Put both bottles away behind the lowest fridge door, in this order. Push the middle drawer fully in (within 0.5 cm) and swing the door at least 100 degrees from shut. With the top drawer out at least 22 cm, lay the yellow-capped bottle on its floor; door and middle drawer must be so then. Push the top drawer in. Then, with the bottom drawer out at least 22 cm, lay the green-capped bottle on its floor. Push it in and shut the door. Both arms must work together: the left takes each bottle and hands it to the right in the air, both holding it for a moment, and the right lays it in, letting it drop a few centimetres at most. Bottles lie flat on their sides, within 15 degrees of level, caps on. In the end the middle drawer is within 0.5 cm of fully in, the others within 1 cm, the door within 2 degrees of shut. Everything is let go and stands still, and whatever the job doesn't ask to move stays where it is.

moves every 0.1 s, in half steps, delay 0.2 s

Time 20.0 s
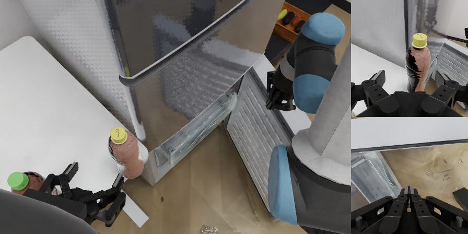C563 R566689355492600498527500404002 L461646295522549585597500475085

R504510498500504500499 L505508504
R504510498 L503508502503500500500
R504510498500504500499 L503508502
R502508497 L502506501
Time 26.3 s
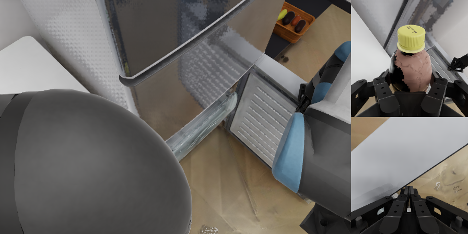C563 R603725369491600498511499401002 L480665299532554578585447502061

R548496533501508498499 L532534502486488466490
R547496534501508498499 L532534505486488469490
R546496536501508498499 L532534505486488469490
R546496536501508498499 L532534505488488470490
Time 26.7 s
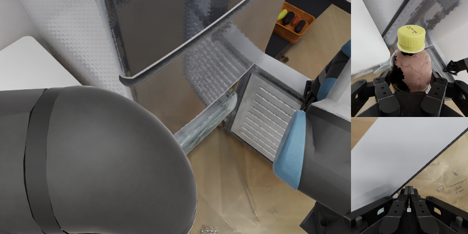C563 R607725371491600499508499400002 L483669299535555576577437510061

R541496532501506498499 L532532505487490472490
R536496528 L532532505487490472490
R527496524 L532532505487490472490
R519496518 L532534505488490470490
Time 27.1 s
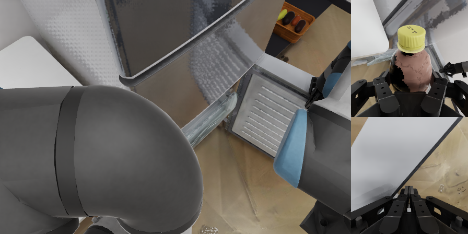C563 R612725375491600499505499400002 L487674300538555574568428518061

R507496508503512502499 L532534505489488471490
R496496499505522507499 L533534506489488471490
R485496490509536512499 L533534506489488471490
R475496483510546516499 L533532506487490472490
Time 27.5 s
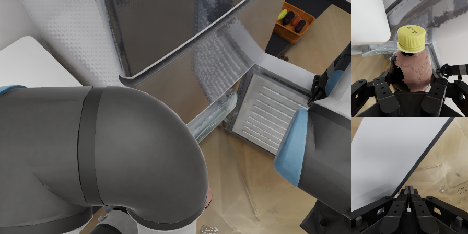C563 R613725376490600499503499400002 L491678300542554573558422525061

R469496478511552519499 L532532505487490472490
R466498476511556521499 L532532505487490472490
R463498473511558521499 L532534505487490472490
R463498473511558521499 L532532505488488473490
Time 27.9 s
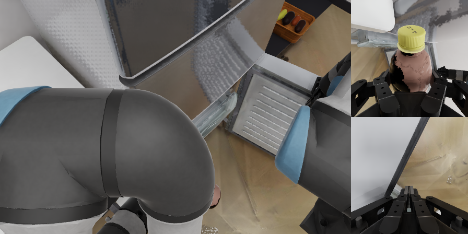C563 R611725375485599505486503401002 L495682301544553572547418532061

R470498479509546517499 L525524504492492478490
R472498481509542517499 L523522503493492479490
R475498483508540516499 L522520505493492479490
R477498484507536513499 L520518503494494482490
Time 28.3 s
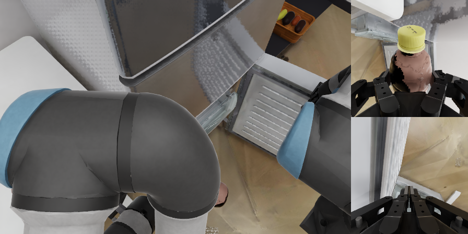C563 R606724371478597513463505407002 L498687301547552571536415539061

R477498484507536513499 L520518503494494482490
R478498485507534513499 L519518505494494482490
R480498484507534513499 L518516504494494485490
R481500485506530512499 L518516504494494485490
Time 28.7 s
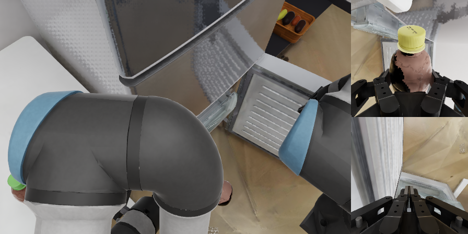C563 R604724369475595520449505414002 L501689301549551571528414542061

R483500486505528509499 L516514502496494486490
R484500488505526509499 L515512504496496486490
R486500489504522508499 L513510503496496489490
R487498490504520508499 L510508503496496489490
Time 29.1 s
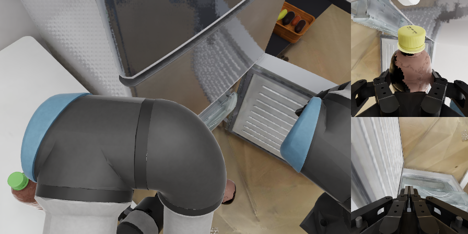C563 R601724367473593526438504422002 L502692302550550571522414546061

R489498491504518508499 L510508503497496490490
R491498493503518505499 L509506502499498492490
R492500494503514505499 L509504502498498493490
R491500495503514505499 L509504502499498494490
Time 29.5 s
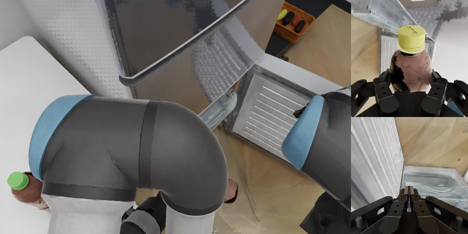C563 R599724366472591530430502428002 L504694302551550570517414548061

R492500497502512504499 L509502502499498494490
R494500495502512504499 L507502501499498494490
R494500495502510504499 L506502502499498494490
R494498495502510504499 L506502502499498494490
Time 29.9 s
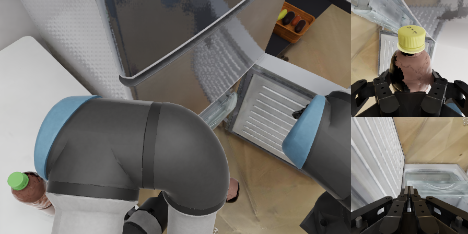C563 R598724366472590532427502432002 L505695302551549570515414549061

R494498495502510504499 L506502502499498494490
R494498495503510502499 L506502502
R495500496503510502499 L506502502499498494490
R495500496503510502499 L506502502
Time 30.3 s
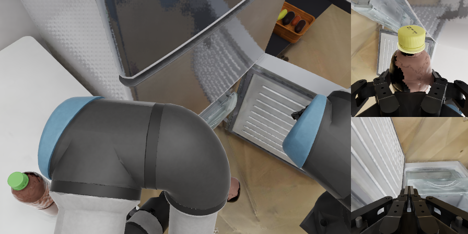C563 R597724365472590534424501435002 L505695302552549570512414550061

R495500496502510504499 L506502502499498494490
R494500495502510504499 L506502502499498494490
R495500496502510504499 L506502502
R495500496502508501499 L504500501
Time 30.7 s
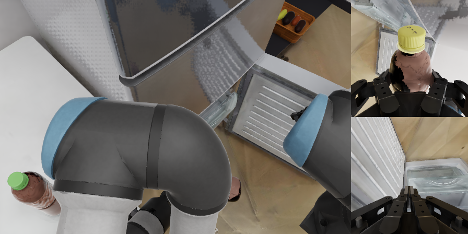C563 R597724364472589536421501438002 L506696302552548570510415551061

hold
hold
hold
hold
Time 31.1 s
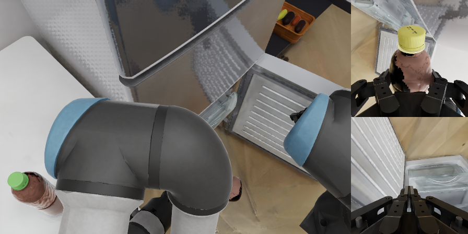C563 R596724364472588538419500441002 L506697302552548570509415552061

hold
hold
hold
hold
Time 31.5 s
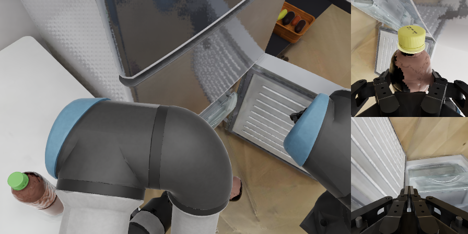C563 R596724364473588538419500442002 L507696302552548571509415551061

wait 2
R497508508502498501499
R488532529504498501499
R469568555509496505499
R442610584513494506499
R407650605519492508499
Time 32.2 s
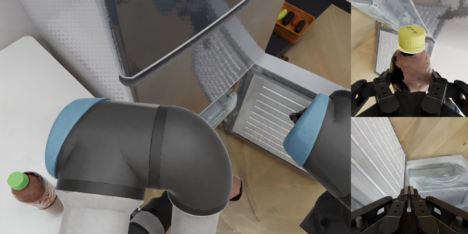C563 R595726365472588539419500441002 L507696302552547571509414551061

R368680612524490511499
R385648588520490510499
R354658576522488515499
R330660557521486519499
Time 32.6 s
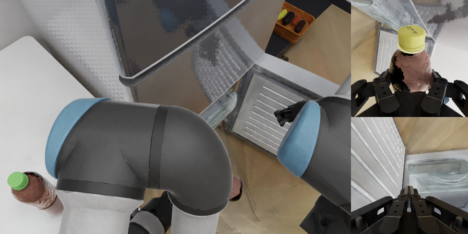C563 R585744378468584544421502439002 L507696302553547571509414551061

R307668539521484522499
R342632523516488518499
R341622505516486518499
R358602490512488517499
